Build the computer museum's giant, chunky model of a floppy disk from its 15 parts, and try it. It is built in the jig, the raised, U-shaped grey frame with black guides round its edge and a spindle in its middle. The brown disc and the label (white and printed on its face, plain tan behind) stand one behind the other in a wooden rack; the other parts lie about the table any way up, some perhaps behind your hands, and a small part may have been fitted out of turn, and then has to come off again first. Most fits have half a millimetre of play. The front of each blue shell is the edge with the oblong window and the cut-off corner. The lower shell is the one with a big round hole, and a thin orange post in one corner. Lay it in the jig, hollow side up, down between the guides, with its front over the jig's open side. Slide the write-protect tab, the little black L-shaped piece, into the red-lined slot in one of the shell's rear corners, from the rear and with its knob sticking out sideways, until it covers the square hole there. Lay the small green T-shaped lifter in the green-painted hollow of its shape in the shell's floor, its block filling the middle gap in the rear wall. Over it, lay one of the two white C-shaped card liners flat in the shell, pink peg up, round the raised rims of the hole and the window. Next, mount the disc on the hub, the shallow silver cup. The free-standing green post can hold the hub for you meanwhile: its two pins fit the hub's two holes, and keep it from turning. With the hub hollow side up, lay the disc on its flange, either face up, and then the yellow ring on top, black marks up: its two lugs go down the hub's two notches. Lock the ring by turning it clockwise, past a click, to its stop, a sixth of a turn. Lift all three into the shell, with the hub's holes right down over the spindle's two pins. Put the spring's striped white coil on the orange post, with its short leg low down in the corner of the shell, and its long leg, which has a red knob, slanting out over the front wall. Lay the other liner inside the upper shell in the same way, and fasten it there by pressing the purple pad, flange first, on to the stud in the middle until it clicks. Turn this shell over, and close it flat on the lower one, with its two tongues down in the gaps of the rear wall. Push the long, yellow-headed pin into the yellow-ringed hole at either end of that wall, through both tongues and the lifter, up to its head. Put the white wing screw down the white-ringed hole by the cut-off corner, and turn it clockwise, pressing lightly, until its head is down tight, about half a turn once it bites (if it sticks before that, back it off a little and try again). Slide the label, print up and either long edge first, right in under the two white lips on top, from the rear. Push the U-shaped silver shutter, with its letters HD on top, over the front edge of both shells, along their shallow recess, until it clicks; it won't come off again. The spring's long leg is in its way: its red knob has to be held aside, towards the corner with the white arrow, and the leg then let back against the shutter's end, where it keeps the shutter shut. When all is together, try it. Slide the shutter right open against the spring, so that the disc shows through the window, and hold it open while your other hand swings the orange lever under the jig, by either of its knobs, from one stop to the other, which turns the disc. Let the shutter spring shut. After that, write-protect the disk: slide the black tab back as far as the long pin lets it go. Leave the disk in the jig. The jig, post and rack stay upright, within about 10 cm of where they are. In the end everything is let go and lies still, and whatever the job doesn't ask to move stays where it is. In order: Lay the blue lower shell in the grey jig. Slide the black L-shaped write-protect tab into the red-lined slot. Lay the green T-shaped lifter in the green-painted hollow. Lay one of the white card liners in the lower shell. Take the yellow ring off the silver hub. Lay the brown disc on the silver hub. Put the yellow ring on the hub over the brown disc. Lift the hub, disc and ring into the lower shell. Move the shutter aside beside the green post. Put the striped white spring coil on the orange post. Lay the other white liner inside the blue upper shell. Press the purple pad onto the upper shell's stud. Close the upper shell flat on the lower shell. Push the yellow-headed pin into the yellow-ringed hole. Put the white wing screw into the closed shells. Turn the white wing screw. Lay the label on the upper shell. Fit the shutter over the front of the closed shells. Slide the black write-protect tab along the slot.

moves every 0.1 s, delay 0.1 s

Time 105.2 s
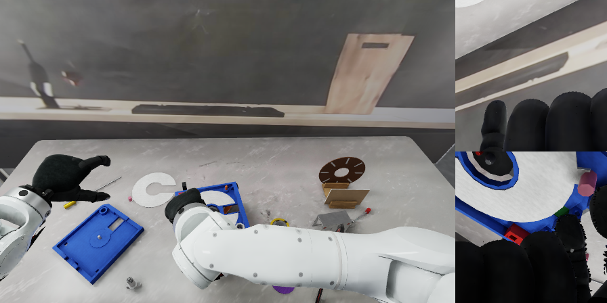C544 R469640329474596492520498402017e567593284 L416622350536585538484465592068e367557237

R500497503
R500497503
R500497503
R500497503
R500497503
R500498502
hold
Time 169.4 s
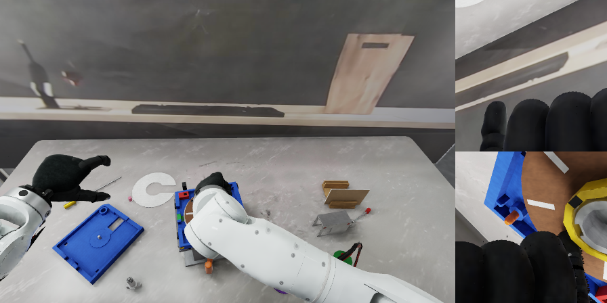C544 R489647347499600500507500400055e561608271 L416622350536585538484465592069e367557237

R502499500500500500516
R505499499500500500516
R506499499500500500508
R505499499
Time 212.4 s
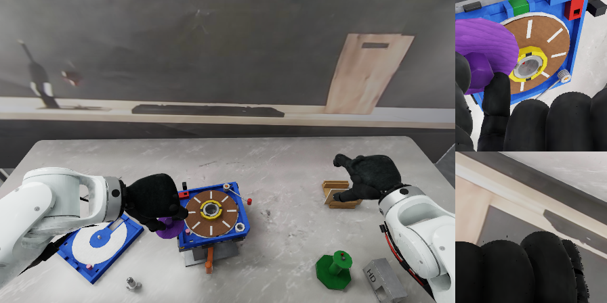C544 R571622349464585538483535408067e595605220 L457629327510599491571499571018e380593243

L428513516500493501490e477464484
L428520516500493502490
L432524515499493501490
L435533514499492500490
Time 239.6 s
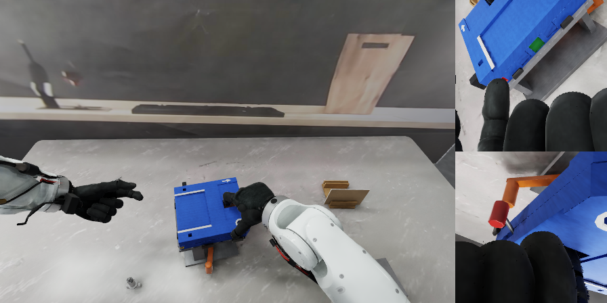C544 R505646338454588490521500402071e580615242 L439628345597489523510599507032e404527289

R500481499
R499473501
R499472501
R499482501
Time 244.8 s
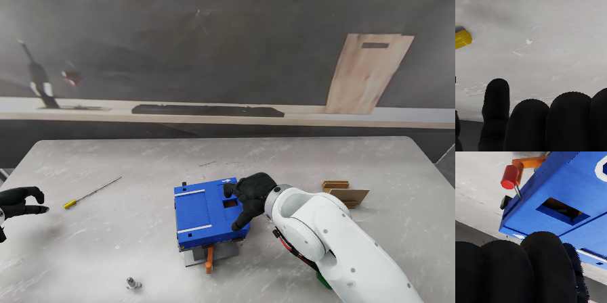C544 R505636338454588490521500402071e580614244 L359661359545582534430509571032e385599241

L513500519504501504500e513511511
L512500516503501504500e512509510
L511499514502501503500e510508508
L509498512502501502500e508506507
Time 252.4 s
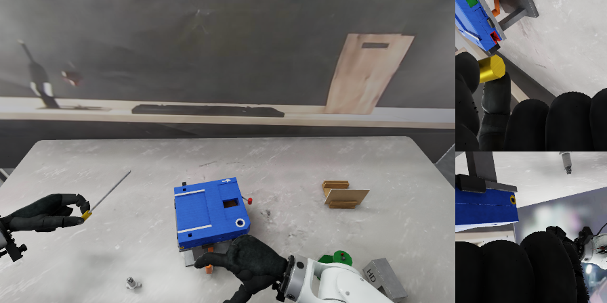C544 R491640297425553460558522421071e590609221 L415631328599508488508539592011e386600222

L552494453484505478493
L553496452482503478493
L552499453481502479493
L553501452479500479493
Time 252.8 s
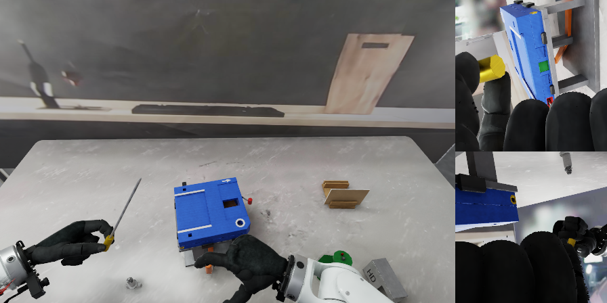C544 R491640297425553460558522421071e590609221 L436629310595473487526555579011e391600208

L554503452477499479493
L555508452473496479493
L554511453470493479493
L551515455468491481493
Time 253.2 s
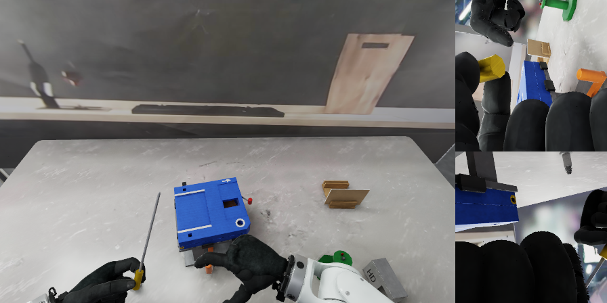C544 R491640297425553460558522421071e590609221 L454631294585448504539569561011e398598193

L547518458467489483493
L540522464466487486493
L535525468465486488493
L526527476467487491493
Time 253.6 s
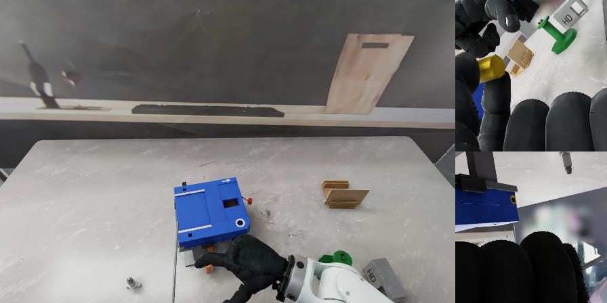C544 R491640297425553460558522421071e590609221 L473642277566445550548583528011e412591177

L521529482469487493493
L511525491483492497493
L505520497495498499493
L499513501
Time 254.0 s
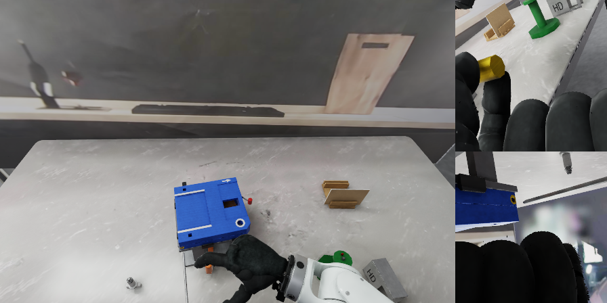C544 R491640297425553460558522421071e590609221 L478652273557458571551586510011e421588171

L500504501
hold
hold
L500498503501499499493
L500496506502499499493
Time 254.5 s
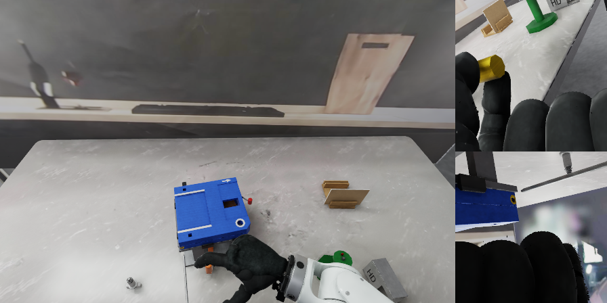C544 R491640297425553460558522421071e590609221 L478653273557458571551586511011e421590172

L500497508
L499498508
L499499505
L499500503
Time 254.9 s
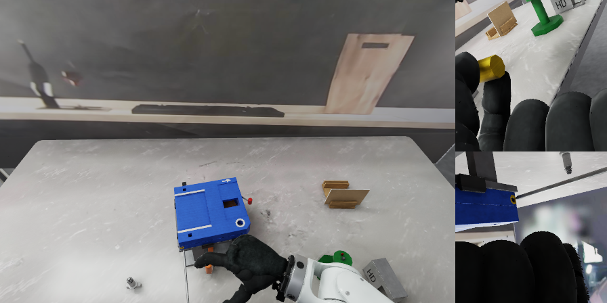C544 R491640297425553460558522421071e590609221 L478652275556456570551585512011e421591172

L499501502
L499500501
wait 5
L499501501500499500493
L498501503500498500493
L498500504
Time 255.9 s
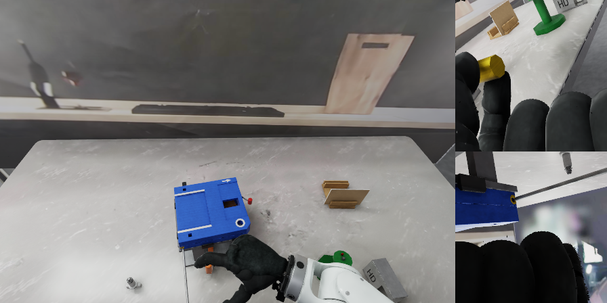C544 R491640297425553460558522421071e590609221 L478652276555456571551585513011e422591173

L499500505
L499500505
L499500506
L499500505
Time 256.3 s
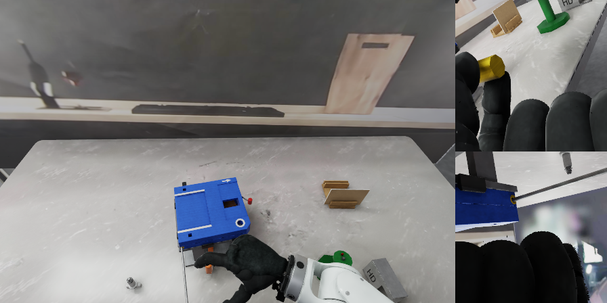C544 R491640297425553460558522421071e590609221 L477652278555456571551585513011e422592173

L499500505
L499500503
L499500502
hold
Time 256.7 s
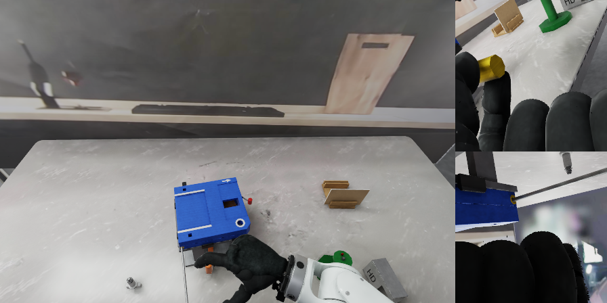C544 R491640297425553460558522421071e590609221 L477652279555456571551585513011e422593174

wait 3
L499500503
L499500506
L499500507
L499500507
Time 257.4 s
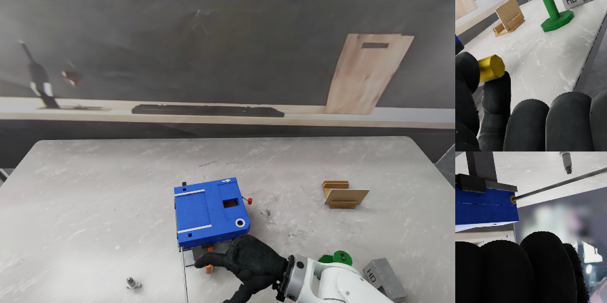C544 R491640297425553460558522421071e590609221 L477652281555456571551585513011e422594175

L498500507
L498500506
L498500506
L499500507
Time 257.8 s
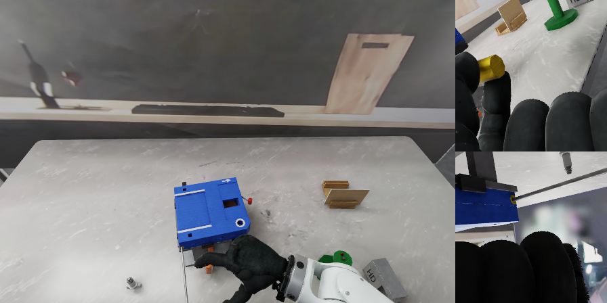C544 R491640297425553460558522421071e590609221 L476652283555456571551585513011e422596176

L499500507
L499500507
L498500507
L498500506
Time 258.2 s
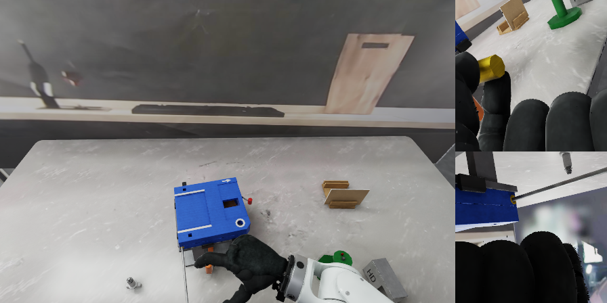C544 R491640297425553460558522421071e590609221 L476652286555456571551585513011e422597177

L498500506
L499500507
L499500507
L499500507
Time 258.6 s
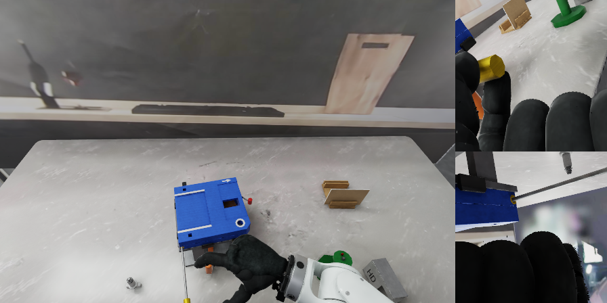C544 R491640297425553460558522421071e590609221 L475652289555456571551585513011e422599179

L498500507
L498500506
L499500506
L499500507
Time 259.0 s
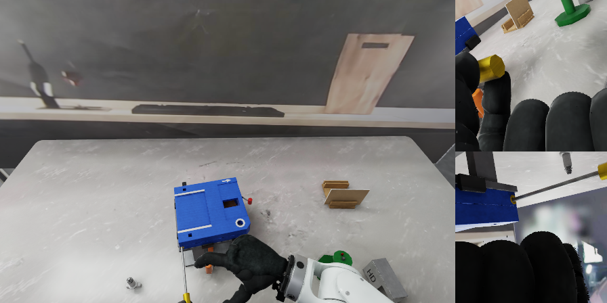C544 R491640297425553460558522421071e590609221 L474652291555456571551585513011e422600180

L499500507
L498500507
L498500507
L498500506
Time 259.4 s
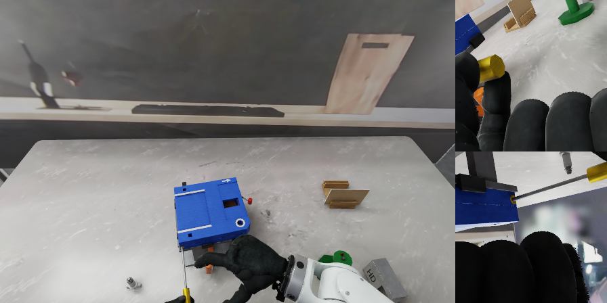C544 R491640297425553460558522421071e590609221 L474652294555456571551585513011e422602182

L499500506
L499500507
L499500507
L498500507
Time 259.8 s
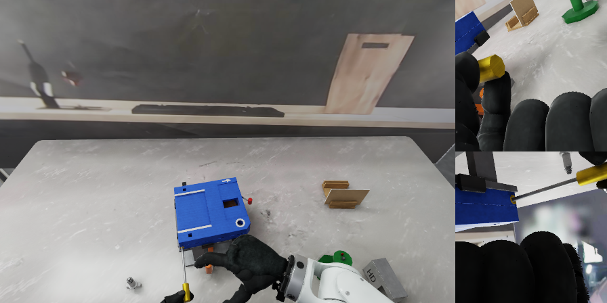C544 R491640297425553460558522421071e590609221 L473652296555456571551585513011e422604183

L498500507
L499500507
L499500507
L499500507
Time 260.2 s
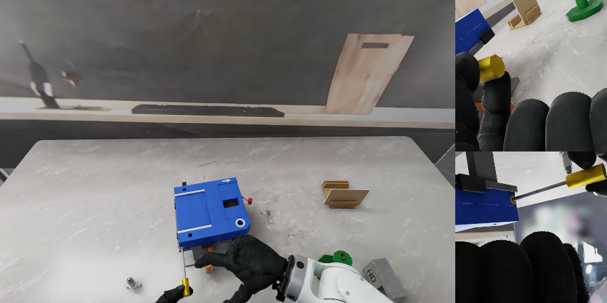C544 R491640297425553460558522421071e590609221 L473652299555456571551585513011e422605185

L498500506
L498500506
L498500507
L499500507
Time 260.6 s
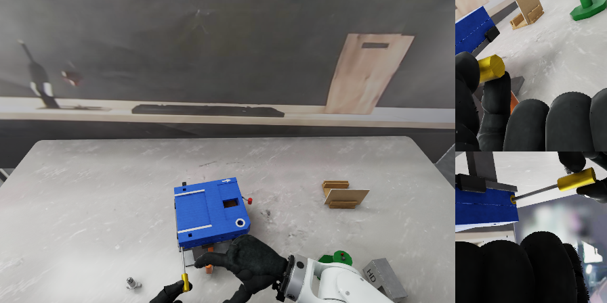C544 R491640297425553460558522421071e590609221 L472652301555456571551585513011e423607187

L499500507
L499500507
L499500506
L498500506
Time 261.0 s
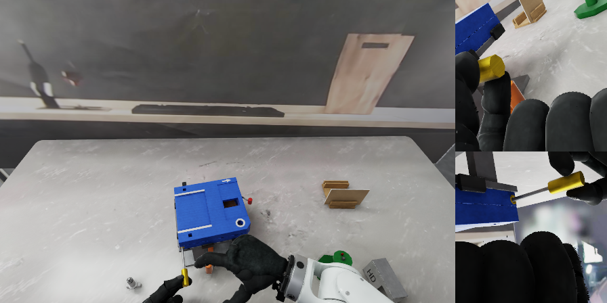C544 R491640297425553460558522421071e590609221 L472652304555456571551585513011e423608189

L498500507
L499500507
L499500507
L499500507
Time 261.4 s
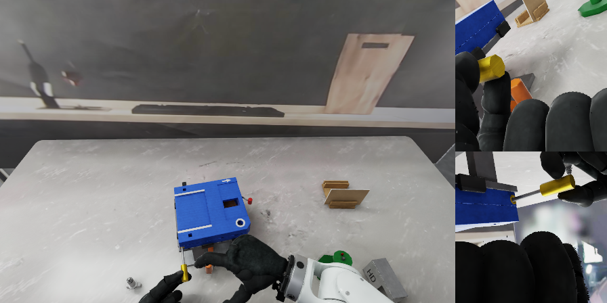C544 R491640297425553460558522421071e590609221 L471652306555456571551585513011e423610191

L498500507
L498499507
L499500507
L499500506
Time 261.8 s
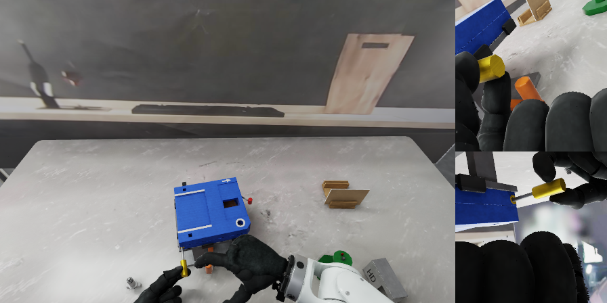C544 R491640297425553460558522421071e590609221 L470652309555456571551585513011e423611193

L499500506
L499500507
L499500507
L498499507
